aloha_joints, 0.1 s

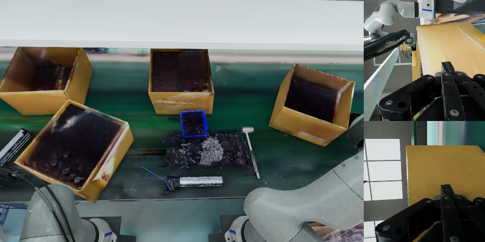R joints -53 44 -10 -105 121 109 121, 516 -853 120, 99 -10 -13, -13 1 -99, 0. L joints 96 49 -33 -104 -6 67 64, 209 563 139, -13 -99 -11, 1 11 -99, 0. Camera -8 -11 942, 50 -4 -87, -2 -100 3
[1.679, 0.853, -0.573, -1.807, -0.110, 1.163, 1.109, 0.00, -0.923, 0.774, -0.169, -1.831, 2.118, 1.909, 2.116, 0.00]

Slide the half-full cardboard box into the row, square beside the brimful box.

[1.679, 0.853, -0.573, -1.807, -0.110, 1.163, 1.109, 0.00, -0.906, 0.758, -0.155, -1.850, 2.110, 1.904, 2.107, 0.00]
